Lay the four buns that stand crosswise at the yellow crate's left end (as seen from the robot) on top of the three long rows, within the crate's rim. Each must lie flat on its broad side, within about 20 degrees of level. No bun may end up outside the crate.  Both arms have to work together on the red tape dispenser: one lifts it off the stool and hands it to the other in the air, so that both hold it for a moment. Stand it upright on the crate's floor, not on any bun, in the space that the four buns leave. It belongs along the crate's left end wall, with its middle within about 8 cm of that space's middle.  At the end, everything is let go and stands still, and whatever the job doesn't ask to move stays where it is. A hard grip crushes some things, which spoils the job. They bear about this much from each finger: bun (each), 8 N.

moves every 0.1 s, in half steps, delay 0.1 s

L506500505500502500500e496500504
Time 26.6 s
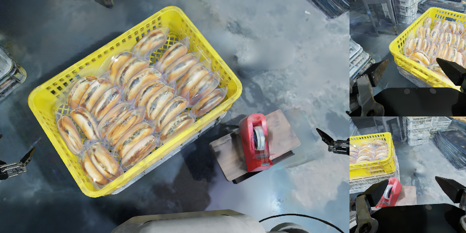C576 R615702300463558572588499547102e623674158 L398703287528556578594500467102e406674146

L524500520504512502500e480502516
L553498541508524503500e463506535
L581498555510536505500e445506553
L605498561511546507500e432504570
L625498559513556509500e424498588
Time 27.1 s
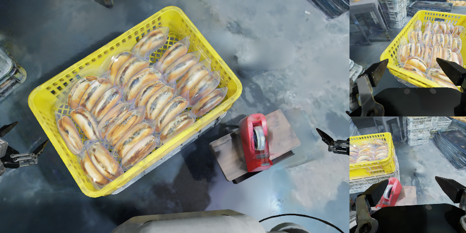C576 R615702300463558572588499547102e623674158 L408702294538554575588504452102e400675152

L640502550515562511500e421488603
L649508537515568515500e422476616
L649518515512574519500e426462628
L639526494512576523500e436446635
L619536474510576527500e450430636
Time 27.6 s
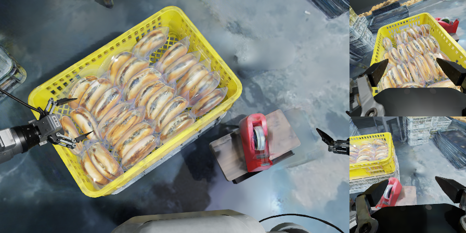C576 R615702300463558572588499547102e623674158 L444703305569552550545522414102e380670179

L594548456507578533500e464416635
L561556447505574537500e480402631
L525560440503570538500e496396618
L493558439501566538500e511388605
L459552444498560540500e524384590
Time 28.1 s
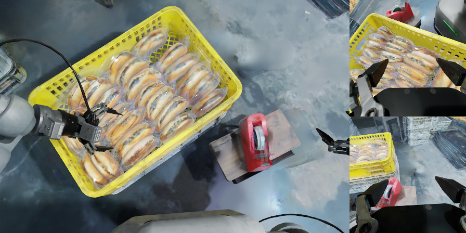C576 R615702300463558572588499547102e623674158 L465717292567574499466530411102e372645215

L438542452494552540500e534392575
L425530461495544538500e539402562
L422520471495536534500e540414546
L430510478495528530500e535430531
L443504485496520522500e528450521
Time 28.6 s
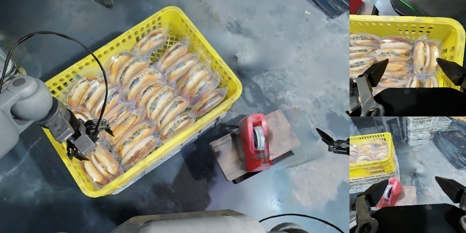C576 R615702300463558572588499547102e623674158 L451725281537590475428511431102e380621231

L464500493497512512500e517470512
L484500497500504504500e508488505
L496500500
hold
hold
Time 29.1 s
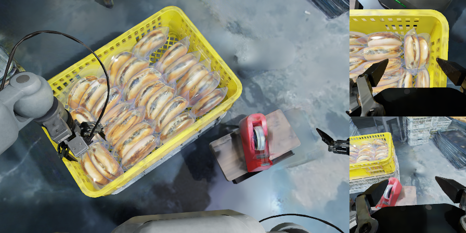C576 R615702300463558572588499547102e623674158 L443725279525592471421502438102e384614234

hold
L500510496502500502494
L502520496504500504494
L507546489509500509477
L509566485515500511480
L514574473511502511473
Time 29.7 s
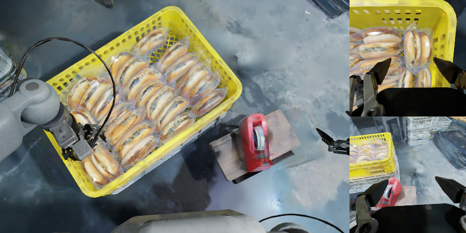C576 R615702300463558572588499547102e623674158 L443732280520595477421502439086e383615235

L514574473509502509483e504510526
L512570477505500507488
L508564479
L509550489500498498494
L514536499505498494495
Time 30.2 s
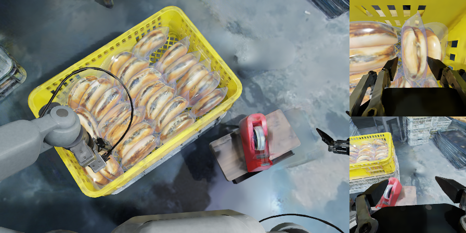C576 R615702300463558572588499547102e623674158 L446749275515598484421502439062e384618241

L514520505507498493493
L512510503505496492495
L508504503
L508502505
L506502505
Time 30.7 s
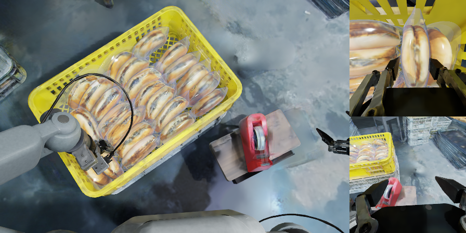C576 R615702300463558572588499547102e623674158 L448753276519597487422507438056e382622240

L506500505
L503500506
L503500506
L504500504
L504498504
hold
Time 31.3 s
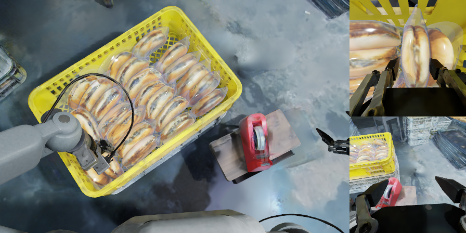C576 R615702300463558572588499547102e623674158 L448753276519597487422507438055e382622241

hold
hold
L500500502502500498495
L500500502502500498495
L500500500500500500495
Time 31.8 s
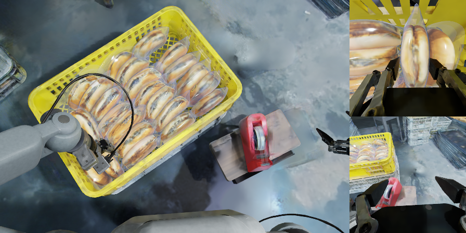C576 R615702300463558572588499547102e623674158 L449753276520597488422509438054e382622240

L500500498498500500495
L500500498500500500495
L498502498500500500495
L498500498500500500495
L498500498500500500495
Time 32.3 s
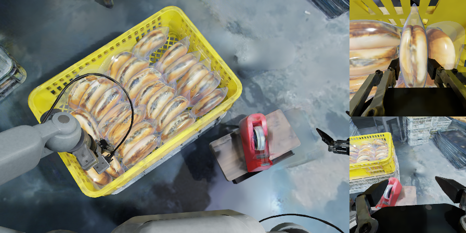C576 R615702300463558572588499547102e623674158 L449753276520597488422508438049e382622240

L498502498500500500495
L500502498500502500508
L500500500
L500500500
hold
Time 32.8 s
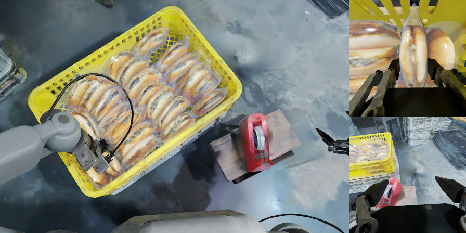C576 R615702300463558572588499547102e623674158 L449753276520597488422509438048e382622240

L498494500
L498488500
L500460502
L500438502
L507406515502500498500
L514384521504500496500
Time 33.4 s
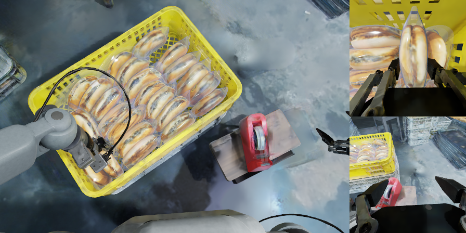C576 R615702300463558572588499547102e623674158 L449744277521597488422509438048e381620235

L548402550518504479500
L576436571527506464500
L588470574528506458500
L588488576530506458500
L586498568528506456500
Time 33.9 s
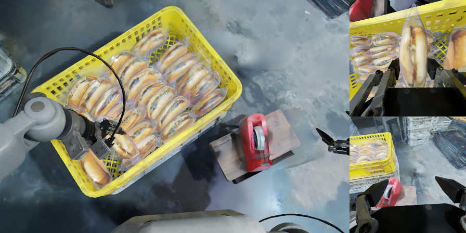C576 R615702300463558572588499547102e623674158 L466726292545589505426540446048e378623227

L587498566528506456500
L586502568528506456500
L588504568528506456500
L581524559521504464500
L576540553517502471500
